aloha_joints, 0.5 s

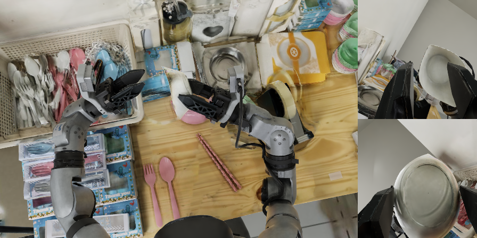R joints -40 -20 -14 -4 90 56 12, 341 -31 232, 47 83 29, 68 -14 -72, 69. L joints -70 43 -39 47 -93 24 -70, 381 53 230, 18 -88 44, -86 7 50, 35. Camera 106 23 907, 25 -5 -97, -18 -98 0
[-1.215, 0.753, -0.689, 0.813, -1.625, 0.423, -1.229, 0.44, -0.701, -0.350, -0.250, -0.078, 1.565, 0.984, 0.218, 0.86]

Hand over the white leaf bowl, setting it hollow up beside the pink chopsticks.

[-1.235, 0.667, -0.672, 0.869, -1.650, 0.402, -1.296, 0.45, -0.766, -0.275, -0.267, -0.025, 1.632, 0.946, 0.240, 0.79]
